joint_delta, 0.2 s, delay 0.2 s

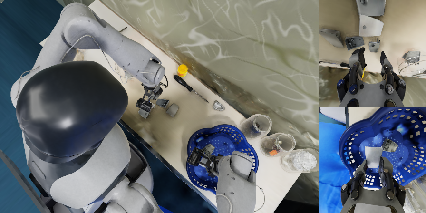R joints 75 -33 -89 -113 -57 -56 0, 316 -343 97, -6 19 -98, 94 33 1, 33. L joints -46 -88 59 -102 62 -35 11, 365 84 58, 0 -1 -100, -35 94 -1, 40. Camera 125 -229 1137, 19 21 -96, 73 -68 0

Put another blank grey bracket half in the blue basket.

R483457467510471547440467 L500500500500500499501499
